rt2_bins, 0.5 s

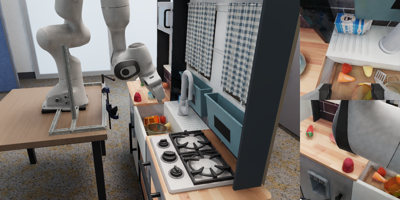R 406 -132 60, 35 10 -93, 15 -99 -4, 54. Camera 166 -1171 494, 18 90 -39, 98 -20 -1

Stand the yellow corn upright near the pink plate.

0 131 104 107 107 141 110 75
